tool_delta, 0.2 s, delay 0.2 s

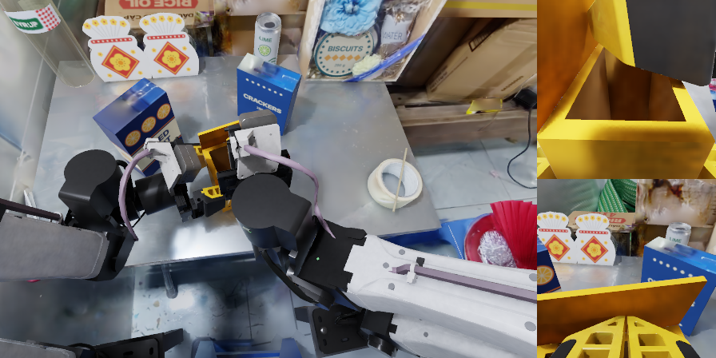R -7 368 236, -26 18 95, 96 -1 27, 0. L -40 433 208, 90 10 43, 43 -2 -90, 56. Camera 551, 8 91 41, 100 -9 0

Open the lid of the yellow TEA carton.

R514497504500502505500 L500500500500500500490
